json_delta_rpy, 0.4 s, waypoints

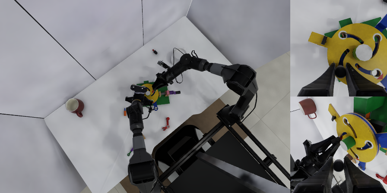R 382 -49 162, 9 84 -53, -41 -45 -79, 17. L 396 48 116, 30 -36 -88, -76 -65 1, 17. Camera 240 140 1022, 15 -12 -98, -63 -78 0

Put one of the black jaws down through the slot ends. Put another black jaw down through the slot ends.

{"right": {"position": {"x": 0.0, "y": 0.0, "z": -0.1}, "rotation": {"roll": 0.0, "pitch": -0.1, "yaw": 0.1}, "grip": 0.02}, "left": {"position": {"x": 2.9, "y": 1.2, "z": 1.4}, "rotation": {"roll": -0.5, "pitch": -0.6, "yaw": 0.2}, "grip": 0.02}}
